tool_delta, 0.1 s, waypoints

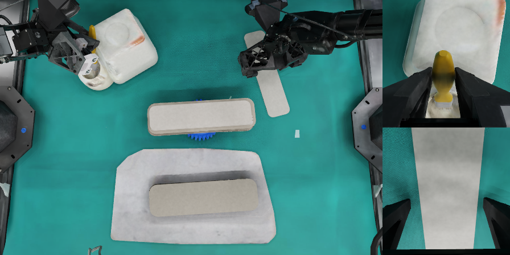R 186 799 309, 0 100 0, 97 0 25, 70. L -215 672 330, 48 77 42, 69 -3 -72, 20. Camera 811, 0 98 20, 100 0 0

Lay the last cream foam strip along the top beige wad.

R500500500499499499501 L533502464500501501491
